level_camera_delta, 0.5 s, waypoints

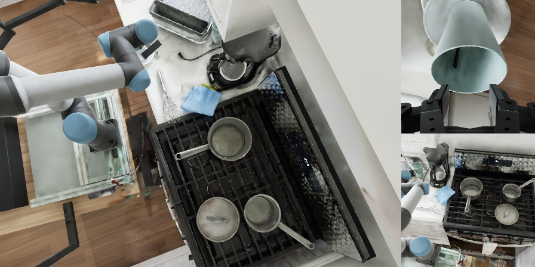R -297 922 568, -41 82 40, -70 -1 -71, 42. Camera 1092, 0 99 15, 100 0 0

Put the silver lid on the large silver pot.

R682488420499480465501
